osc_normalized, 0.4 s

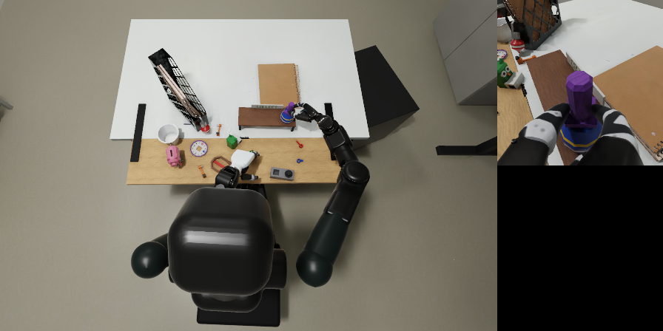R 639 -207 139, 36 80 -49, 89 -44 -7, 20, tips 7 52 210, 13 89 202, -3 55 138, -25 64 135, -47 75 136. L 397 -70 63, 6 -68 -73, 100 -2 9, 89, tips 2 22 171, 12 155 184, 25 88 133, 47 96 126, 69 107 120. Camera 31 -35 1120, 32 0 -95, 4 -100 1

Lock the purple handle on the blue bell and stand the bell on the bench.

[0.004, -0.011, -0.049, -0.003, -0.007, -0.003, 1.00, 0.000, 0.000, 0.000, 0.000, 0.000, 0.000, 0.000, 0.000, 0.000, 0.000, 0.000, 0.000, 0.000, 0.000, 0.000, 0.000, 0.000, 0.000, 0.000, 0.000, 0.000, -0.99, 0.000, 0.000, 0.000, 0.000, 0.000, 0.000, 0.000, 0.000, 0.000, 0.000, 0.000, 0.000, 0.000, 0.000, 0.000]
